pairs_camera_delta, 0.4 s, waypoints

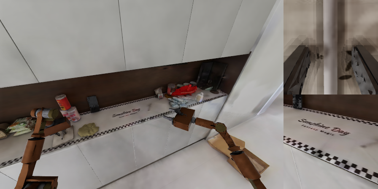R 182 129 664, -78 -15 60, 60 -42 68, 84. L -580 281 699, -15 67 73, 84 -30 45, 28. Base. Camera 618, -2 -85 -52

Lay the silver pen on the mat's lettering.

R: position x=+0 y=+0 z=+0 rotation rx=+0.0 ry=+0.0 rz=+0.1 | L: position x=+0 y=+2 z=+1 rotation rx=+0.2 ry=-0.1 rz=+0.0 grip=-5
